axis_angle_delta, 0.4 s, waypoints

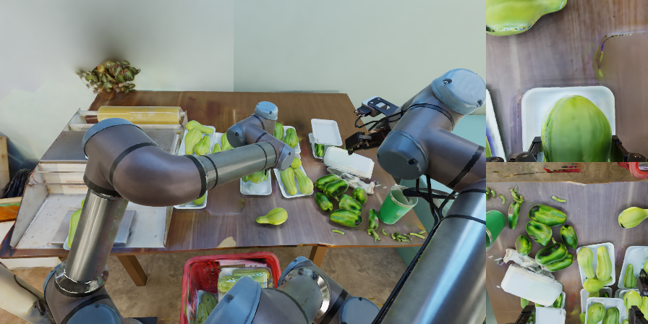R 372 -370 420, 47 0 -88, 3 100 2, 88. L 583 -106 102, 1 4 -100, 9 99 4, 65. Camera -128 -4 898, 69 -4 -72, -3 -100 3

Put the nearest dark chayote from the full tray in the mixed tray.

right gripper: 8.8
left position: -0.4 3.1 12.6; rotation: 0.12 0.09 0.99 0.8; gripper: 6.5
